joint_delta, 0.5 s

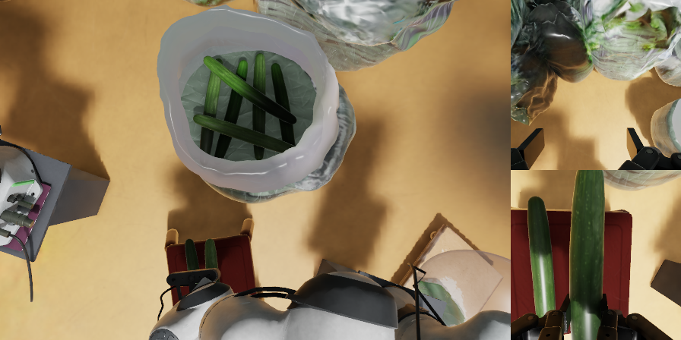R joints 82 47 18 -129 -44 155 111, -123 -71 368, 9 -20 -98, 46 -86 22, 33. L joints 6 -62 5 -162 2 127 7, 350 536 888, 46 2 -89, 2 -100 -2, 88. Camera 169 -14 1431, 5 -4 -100, 35 -94 6

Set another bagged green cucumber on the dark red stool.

R574643418589455575545467
